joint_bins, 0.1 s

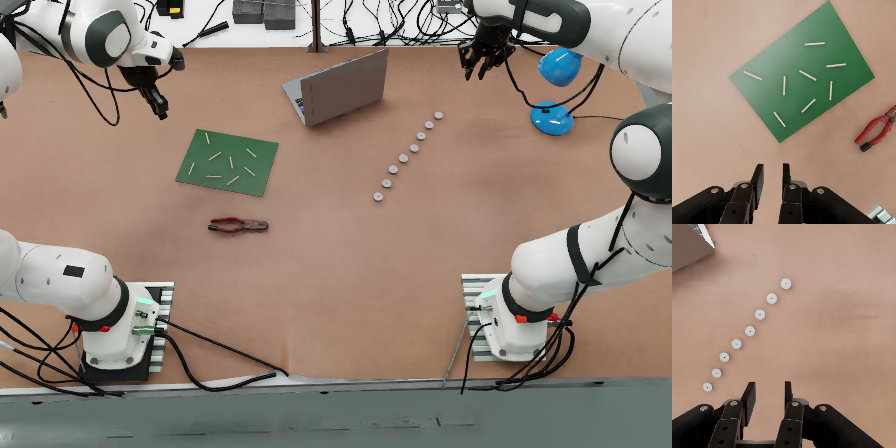R joints 5 -5 7 -116 2 109 10, 515 -413 342, -3 0 -100, 3 -100 0, 31. L joints -6 -8 -7 -129 1 116 33, 461 406 269, -7 4 -100, -75 -66 3, 22. Camera -222 -25 1076, 40 -3 -91, -3 -100 2

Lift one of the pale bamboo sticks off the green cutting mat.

130 127 130 122 128 133 132 91 125 131 127 120 129 142 146 61
